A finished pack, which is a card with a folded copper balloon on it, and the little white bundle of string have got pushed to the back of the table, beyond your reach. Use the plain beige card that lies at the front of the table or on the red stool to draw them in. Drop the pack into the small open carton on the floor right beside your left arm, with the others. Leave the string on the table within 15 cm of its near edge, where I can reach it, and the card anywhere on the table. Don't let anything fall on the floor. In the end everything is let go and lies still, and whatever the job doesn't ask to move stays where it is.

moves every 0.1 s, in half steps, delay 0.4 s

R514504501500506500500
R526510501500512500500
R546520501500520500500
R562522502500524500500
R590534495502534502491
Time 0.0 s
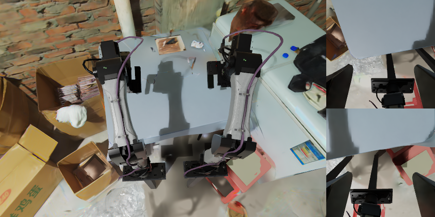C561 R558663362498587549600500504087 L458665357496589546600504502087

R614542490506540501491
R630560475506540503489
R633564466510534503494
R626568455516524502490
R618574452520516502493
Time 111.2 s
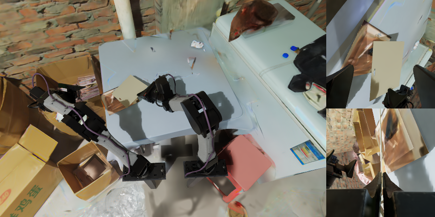C561 R463716388427540556541591489002 L390712385520563575515423562085

R501470486504498538499
R501480488501496530499
R505494485498496522499
R505506485496496517499
R505516485495496513499
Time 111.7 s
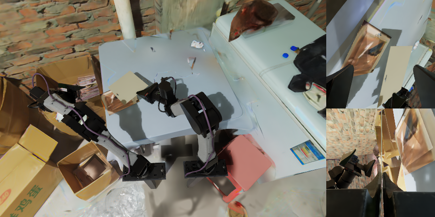C561 R462710387424522561521597491002 L390712385520563575515423562085

R505522485493496509499
R505528485492496505499
R505530485492496503499
R505534485492494501499
R505536485492494499499
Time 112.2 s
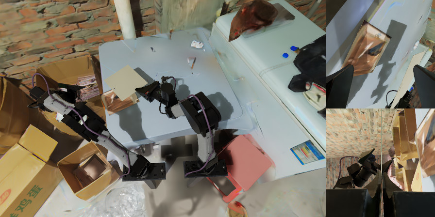C561 R462704387422509562509600496002 L390712385520563575515423562085

R505538485490494499499
R505538485490494499499
R505534489492496499499
R503518494
R500502496
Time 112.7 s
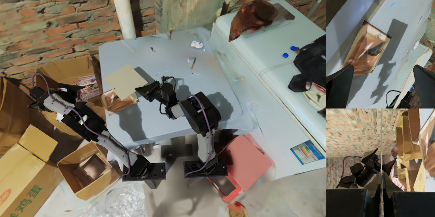C561 R462702387422507562506600497002 L390712385520563575515423562085

R500496498
hold
hold
hold
hold
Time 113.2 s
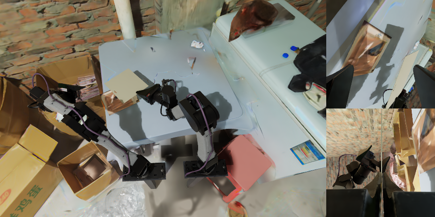C561 R463707385421510560507599492002 L390712385520563575515423562085

R516494514498504498499
R531490527497506494499
R544484538497510492499
R548478541497510490499
R567460549499510488499
R587446562500512484499
R618438568500516480499
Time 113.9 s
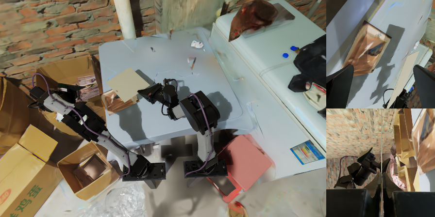C561 R466708388422511562507599491002 L390712385520563575515423562085

R637440564495516474499
R649454545491514471499
R656466528485512469499
R657478502481508470499
R657484484477506472499
